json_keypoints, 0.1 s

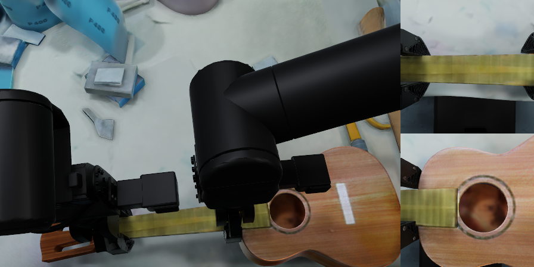R 288 -22 77, -1 -3 -100, -100 -4 1, 45. L 282 154 86, -1 -15 -99, -100 -4 2, 36. Camera 133 39 781, 42 -3 -91, -6 -100 0
{"right": {"points": [289.2, -17.4, 197.1, 320.2, -20.2, 76.8, 255.7, -22.9, 77.6]}, "left": {"points": [283.2, 171.7, 204.6, 254.1, 153.1, 86.4, 309.7, 155.1, 85.5]}}

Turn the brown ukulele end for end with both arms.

{"right": {"points": [300.3, -16.9, 223.6, 309.8, -21.6, 103.6, 289.8, -20.0, 103.7]}, "left": {"points": [317.1, 172.7, 229.3, 305.7, 156.3, 110.5, 325.6, 154.6, 110.5]}}
